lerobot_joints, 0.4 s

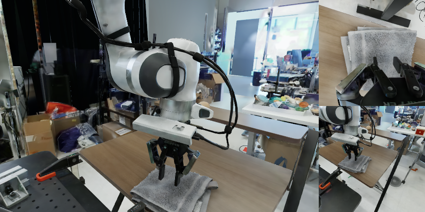R joints -4 36 0 -125 1 155 -23, 513 -43 52, -11 1 -99, -31 95 5, 42. Camera 186 -344 373, 67 69 -27, 72 -70 0
{"j1.pos": -4.4, "j2.pos": 36.2, "j3.pos": -0.5, "j4.pos": -124.7, "j5.pos": 0.7, "j6.pos": 155.3, "j7.pos": -23.4, "grip.pos": 47}

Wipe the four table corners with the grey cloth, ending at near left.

{"j1.pos": -4.7, "j2.pos": 41.8, "j3.pos": -0.6, "j4.pos": -120.8, "j5.pos": 0.2, "j6.pos": 157.8, "j7.pos": -24.2, "grip.pos": 47}
